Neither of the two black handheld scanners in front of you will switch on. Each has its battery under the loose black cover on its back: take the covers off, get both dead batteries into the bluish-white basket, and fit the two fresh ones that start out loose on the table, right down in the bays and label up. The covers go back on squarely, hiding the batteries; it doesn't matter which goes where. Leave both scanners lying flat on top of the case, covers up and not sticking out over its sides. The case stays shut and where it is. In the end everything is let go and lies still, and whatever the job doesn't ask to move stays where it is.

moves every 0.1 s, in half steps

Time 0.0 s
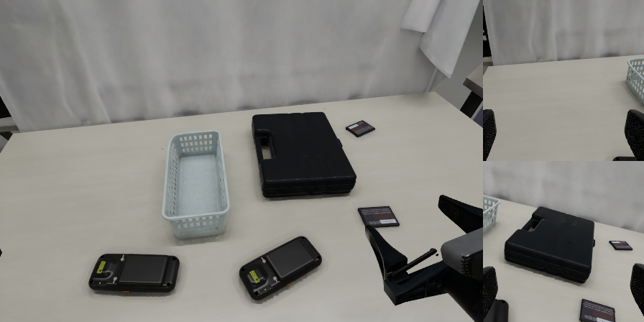C544 R553579303478521595594479527100 L412579289492520598600505507100

R494506501493496493500 L508506503492506503500
R490510503485492485500 L515512507481510508500
R483514506476488476500 L521516510471516513500
R479514508475484469500 L527514513466520517500
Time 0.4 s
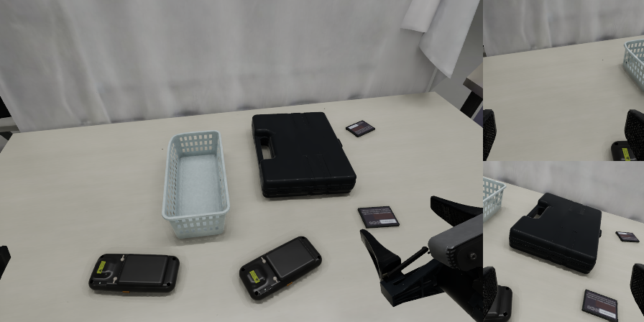C544 R552582304476529593592476531100 L414581290495529596599510503100

R477516508473480465500 L531516513466524519500
R477518508473478463500 L533518513466526519500
R475518508473476463500 L535520513466526519500
R477518510476474462500 L533520515466528521500
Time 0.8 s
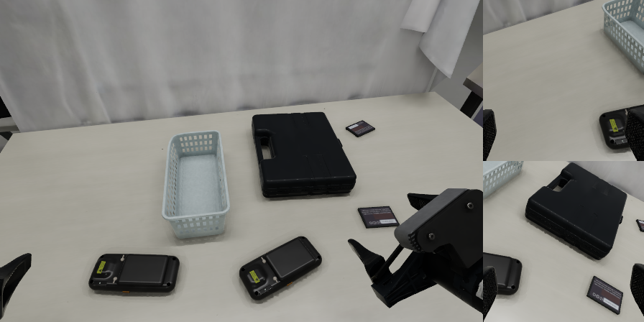C544 R547585305473551582581466548100 L420585292505550587597519484100

R477518510478472462500 L533520515468528521500
R477518510477472464500 L533520515468530523500
R473520509477470468500 L535520513468530521500
R473522509477470468500 L537520514468532519500
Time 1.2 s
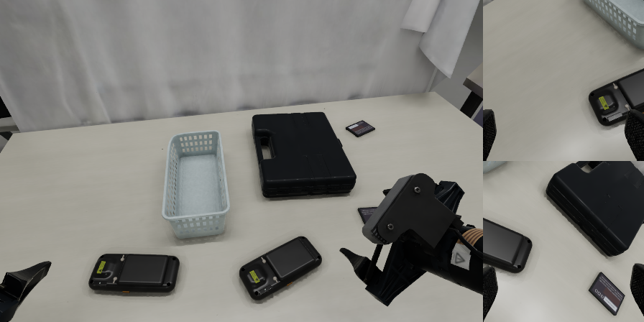C544 R543589306473566570563458565100 L424589294510566574589528464100

R471522509477468470500 L537522514470532519500
R473522509477468470500 L539522514472534519500
R471522507479466470500 L541522514472534519500
R469522507479464472500 L541522514472534519500
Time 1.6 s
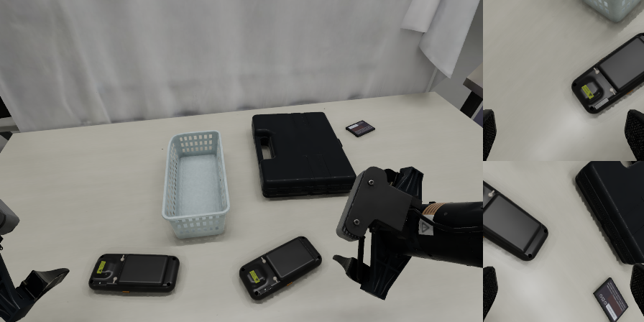C544 R540593307474578557546457578100 L429592296514577562578530445100

R469522507478464474500 L541524514472534519500
R469524507478462474500 L541524514474534520500
R467524507478460476500 L541526514474536520500
R467526507480458476500 L543526514474538518500
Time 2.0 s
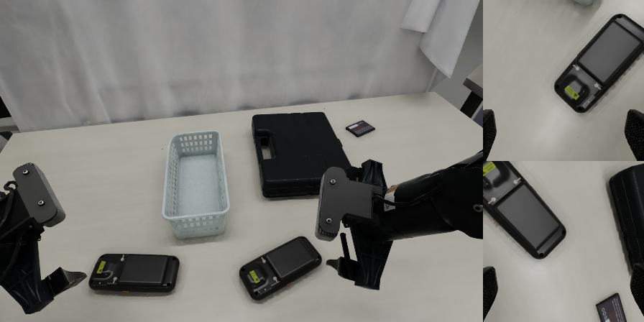C544 R535598309477589540520464591100 L436597299514589544560528425100

R467526507480458478500 L543526514476540518500
R467526507480458480500 L545526512476540516500
R467528507479456484500 L545528512476540516500
R467530505477456484500 L545530512477540514500
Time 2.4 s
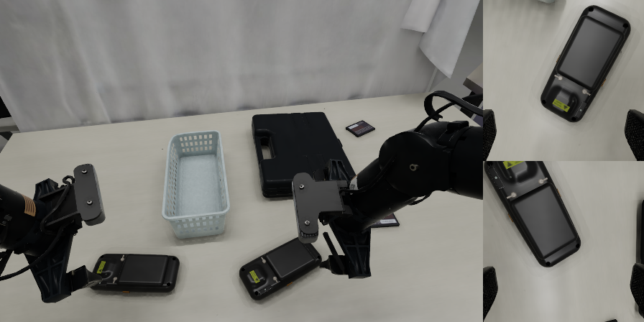C544 R530602310480595524494474596100 L443602302513595529538522410100

R468532503477456486500 L545534510477540514500
R470532503477456488500 L543536510477540512500
R478524500483468492500 L532526505481528508500
R482522500484472495500 L526524502483524506500
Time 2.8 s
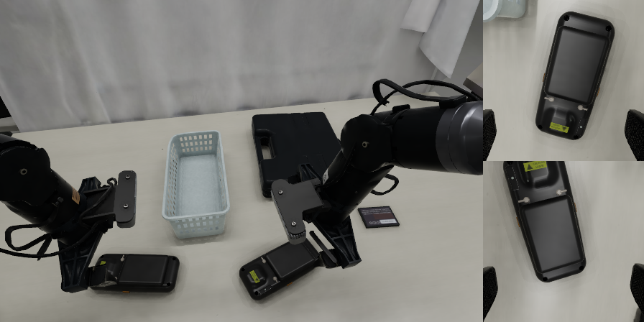C544 R525607312482598511473484595100 L448607304511598516518513403100

R486522499484476495500 L524522502485520505500
R486522501486478497500 L524524502485520505500
R488518499488480497500 L522520500487518505500
R490514499488484499500 L518516498488514503500
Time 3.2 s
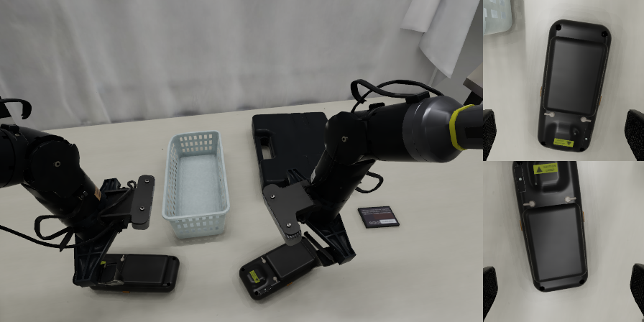C544 R523611312483599503462491592100 L451610306510599509508508401100

R490514497490484499500 L516514498490512503500
R490512497490486499500 L514514497490512501500
R492514497490486499500 L516514498490512501500
R492512499490486499500 L516514498490510501500
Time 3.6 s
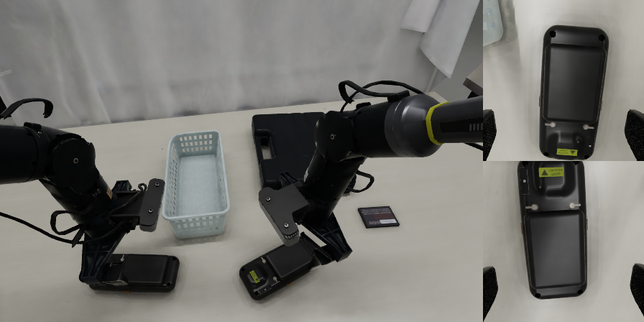C544 R522613313484599498455495589100 L453613307509600504502504400100

R494508497492490499500 L513510495492506501500
R496504498494496499500 L509506495494504501500
R498502496 L505502492
R498500496 L505500492
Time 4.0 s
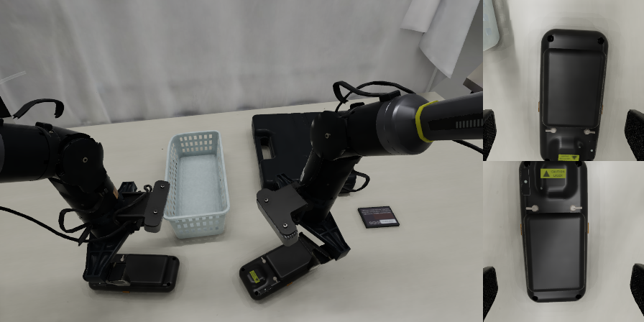C544 R522614313484599496453496588100 L454614307508600502500502400100

R498500496 L503500492
R498500496 L505500494
L502500496
L502500496
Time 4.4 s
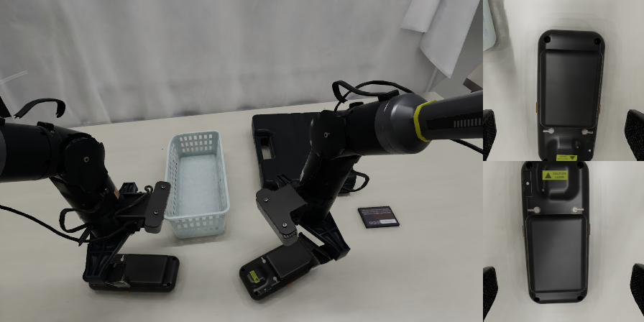C544 R521614312484599495453497588100 L454614306508600501499501400100

hold
hold
hold
hold
R500514498500500500474 L504514496500500498474
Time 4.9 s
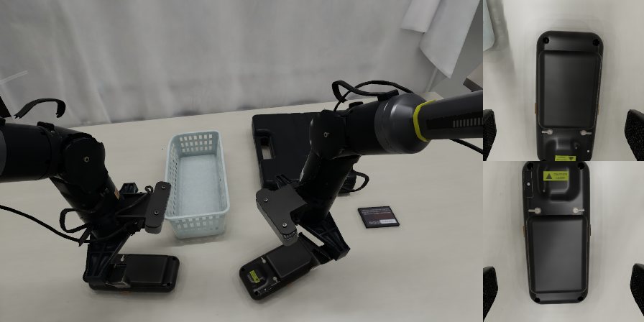C544 R521614312484599494453498588094 L454614306508600501499501400094

R500530496500500502474 L511526493500502498474
R500540496500500502487 L511534491500502498486
R501540494 L509536493
R500536496 L507532495
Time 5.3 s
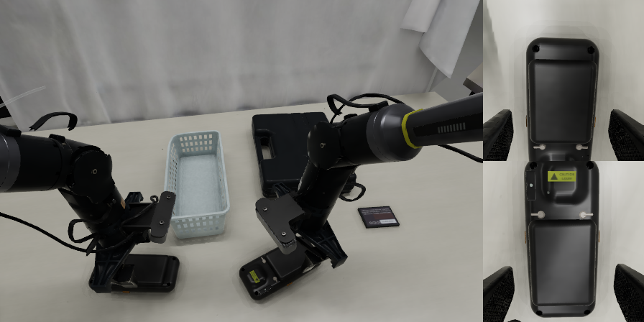C544 R521619311484598492452499588075 L456618304509600500498500400074

R502530498 L504526496502502500500
R502522498 L502518498
R502518498 L500516498
R500520498 L500518500
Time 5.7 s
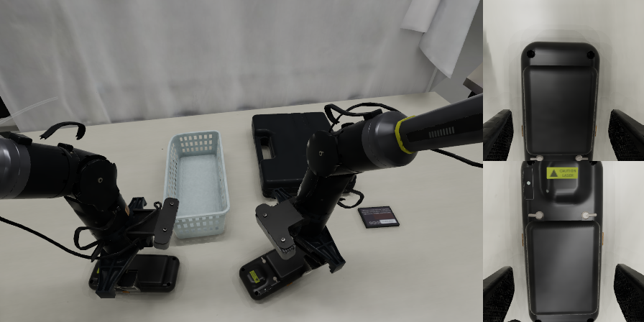C544 R521622311483598492453499588075 L456621304509600500497500400074

R502522498 L500520500
R502524498 L500522500
R502518498 L498516500
R502512498 L498510500
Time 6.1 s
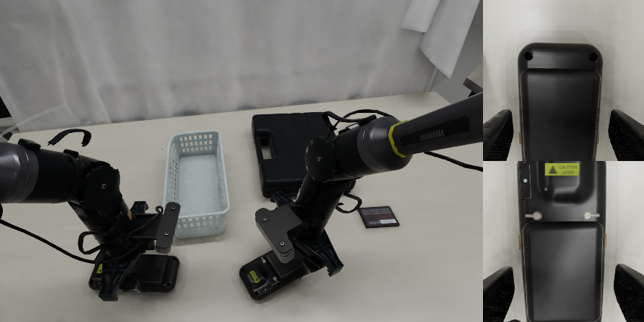C544 R521624311483598492453499588075 L456623304509600500497500400074

R502508498 L498506500
R502506498 L498504500
R502504498 L498504500
hold
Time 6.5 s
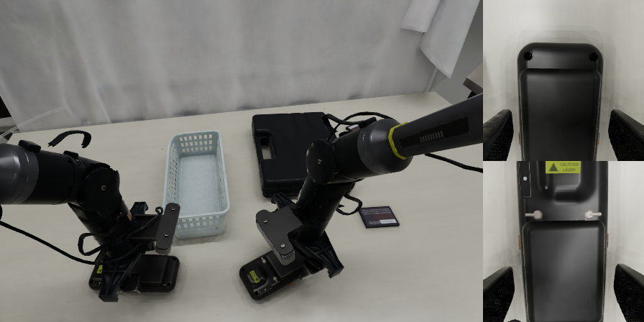C544 R522625311483598493453498588075 L456624304509600500497500400074

hold
hold
hold
hold
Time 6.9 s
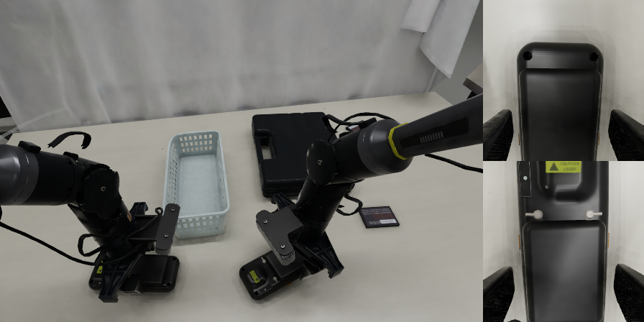C544 R522625311483598493453498588075 L456624304509600500497501400074

R500500500498500500477 L500500500500500500477
R500500500498500500477 L500500500500500500477
R500500500500500500489 L500500500500500500489
L500500500500500500495
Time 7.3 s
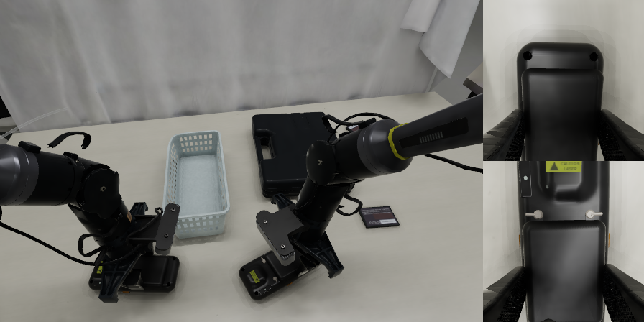C544 R522625311483598493453498588056 L456624304509600500497501400057

L500500500500500500495
L500500500500500500495
R500500500500500500506 L500500500500500500505
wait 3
R510470503502504500500 L496466504502500498500
R518440504504510502500 L491432507506500497500
R530438505506516503500 L486410519515500493500
R540450506506522503500 L479404530521502492500
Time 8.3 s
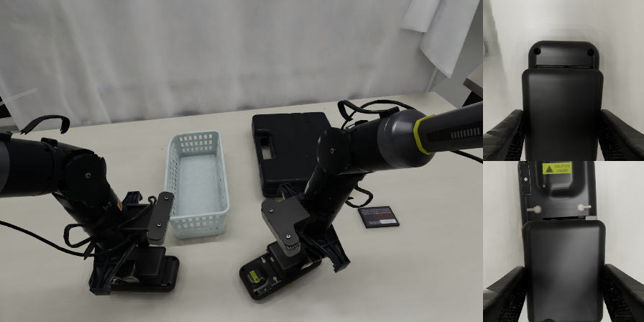C544 R523618312481598497458494591056 L456615305512599505497505400057

R546464504508524503500 L474408538525504492500
R538476500504518500500 L477432530519504494500
R546484500504522500500 L470454537514506499500
R556488503504530500500 L463468549510508503500
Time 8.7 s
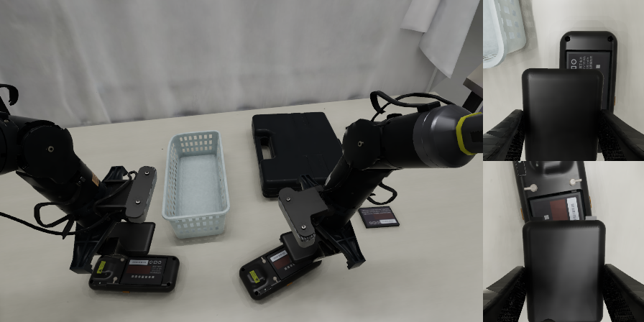C544 R528614313479598502467491594056 L452607309515598513496514401057

R566498504502538500500 L461488555503510506500
R566506506502542500500 L461508553497512508500
R565512510500544500500 L462528545493514509500
R565512510500546500500 L462534543491514509500
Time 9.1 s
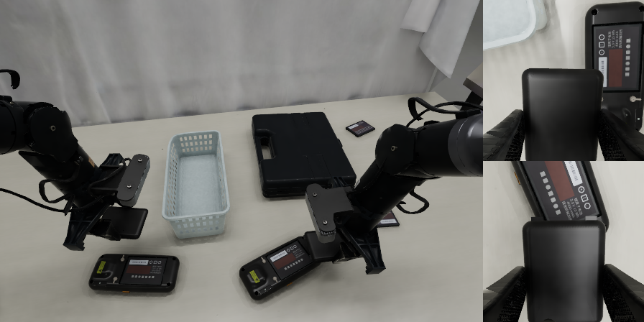C544 R539616313480598505488492599056 L447607318514598513490514401057

R565514510500548500500 L464536541489514509500
R563514510500548502500 L466536543489514509500
R561516510500548502500 L464536543491514507500
R561516510498548502500 L464536541491514507500
